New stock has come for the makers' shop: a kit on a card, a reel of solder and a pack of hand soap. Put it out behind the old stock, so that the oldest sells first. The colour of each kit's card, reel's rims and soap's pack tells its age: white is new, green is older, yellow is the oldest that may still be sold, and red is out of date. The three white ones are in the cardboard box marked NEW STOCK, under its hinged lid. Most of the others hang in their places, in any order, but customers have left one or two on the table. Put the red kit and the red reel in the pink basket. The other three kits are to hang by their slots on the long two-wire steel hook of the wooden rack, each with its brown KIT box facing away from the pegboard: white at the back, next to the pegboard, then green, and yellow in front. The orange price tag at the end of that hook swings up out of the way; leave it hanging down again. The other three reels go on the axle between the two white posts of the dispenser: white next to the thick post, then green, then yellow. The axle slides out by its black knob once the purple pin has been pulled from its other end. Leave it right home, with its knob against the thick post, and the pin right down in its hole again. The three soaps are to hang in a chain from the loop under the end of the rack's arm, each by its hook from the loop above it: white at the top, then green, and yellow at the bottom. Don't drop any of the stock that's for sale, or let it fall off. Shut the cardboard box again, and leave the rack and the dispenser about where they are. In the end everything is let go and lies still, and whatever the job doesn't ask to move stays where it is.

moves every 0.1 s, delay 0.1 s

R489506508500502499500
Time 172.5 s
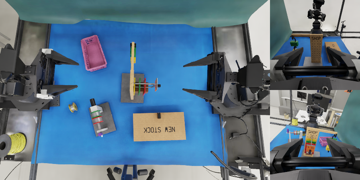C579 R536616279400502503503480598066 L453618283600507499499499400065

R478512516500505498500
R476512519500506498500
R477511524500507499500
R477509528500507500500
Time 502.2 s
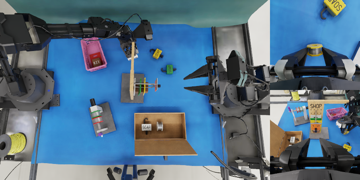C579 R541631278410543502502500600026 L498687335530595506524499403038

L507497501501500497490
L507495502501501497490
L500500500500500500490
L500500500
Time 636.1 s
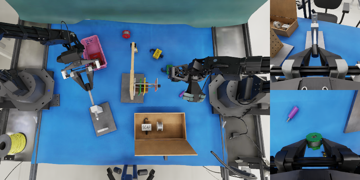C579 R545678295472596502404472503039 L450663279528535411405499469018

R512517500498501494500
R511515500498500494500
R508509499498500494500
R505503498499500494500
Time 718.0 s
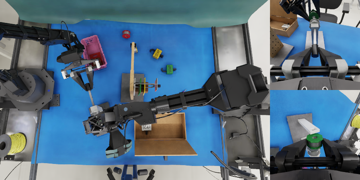C579 R462663244454587483417451472037 L450663279528535411405499469018

R499506497
R499504497
R498503497
R499504497
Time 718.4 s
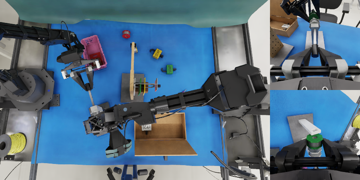C579 R462664244455588483417452472037 L450663279528535411405499469018

R499503497
R499502497
R499502497
R499502497
R499502497
R499502497
R499502497
R499502497
R499501497
R499501497
hold
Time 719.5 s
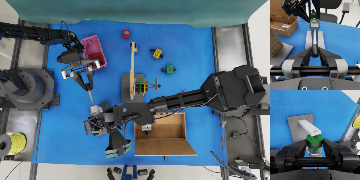C579 R462664243455588483417452472037 L450663279528535411405499469018

hold
R498500500
R497498500
R497499500
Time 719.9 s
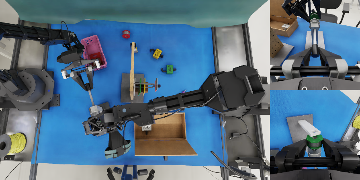C579 R461664243455588483417452472037 L450663279528535411405499469018

hold
R501502501
R503504502
R503504502
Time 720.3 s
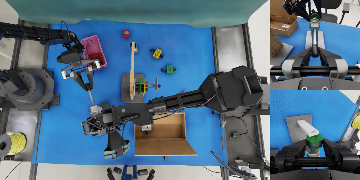C579 R461664243454587483417451472037 L450663279528535411405499469018

R503503502
R503502502
R503502501
R503502502
R503502501
R503502501
R503502501
R503502502
R503502501
R503502501
R503502501
R503502501
R503502501
R504503502
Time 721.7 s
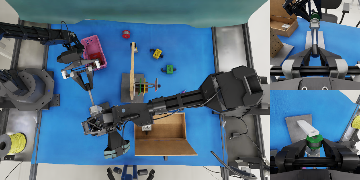C579 R461664243455587483417451472037 L450663279528535411405499469018

R503501501
R502500501
R502499501
R501498501
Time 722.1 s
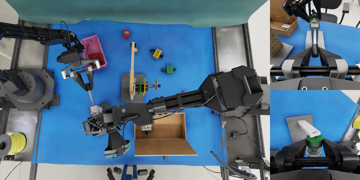C579 R461665243455588483417452472037 L450663279528535411405499469018

R502499501
R502499501
R501498501
R501498501
R502499501
R502499501
R500497503 L499500500
R499495505500499500490 L499501500
R500496506
R497495507
R495494510
R494495512
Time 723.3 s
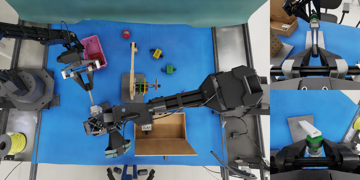C579 R462665243456588482417453471037 L450663279528535411405499469018

R494496512
R494497512
R495499511
R496499509 L499501499
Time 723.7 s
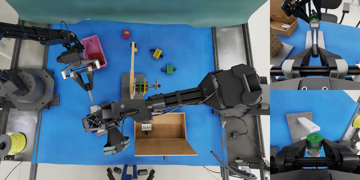C579 R460664246456588482417452471037 L450664279529535411405499469018

R497499507 L499502499500499499500
R498502506 L500502496
R499505506 L501501493
R499505507 L503500491
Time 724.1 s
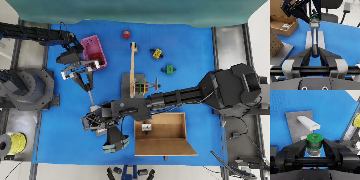C579 R460664246455588482417452471037 L450664279530535411405500468018

R499504507 L503499489
R500500500 L500500500500500500500
R500500500 L500500500
hold
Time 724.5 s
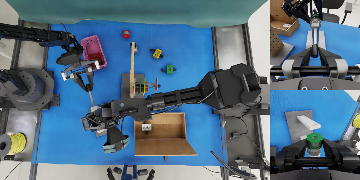C579 R460664246455588482417452472037 L450664279531535412406500467018

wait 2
L501498500500502500500
L502497501501503500500
L502497500
L501498500
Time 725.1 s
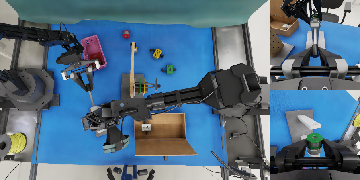C579 R460664247455588483417452472037 L450664279530536411405501468018

L502498499
L501498499
L501498499
L501498499
L501498498
L501498498
L501498498
L501498499
L501498499
hold
L501499498
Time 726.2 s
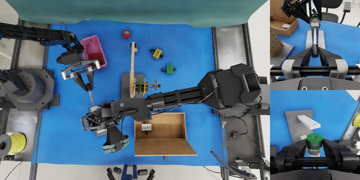C579 R460664246455588482417452471037 L450664279529536411405500469018

L501499498
L501499499
L501499498
L501499498
L501499499
hold
L501499498
L501499499
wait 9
R500500502499500501490
R499501504
R500501504 L500500499
R501502505 L500500499499500500500
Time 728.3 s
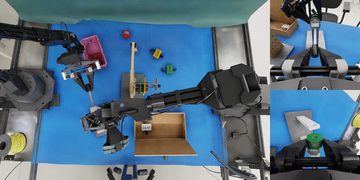C579 R460664246455587481417451472037 L450664278529536411405501469018

R500501506 L500500497
R500500507 L500501494
R500500507 L501501491
R500500508 L502501489
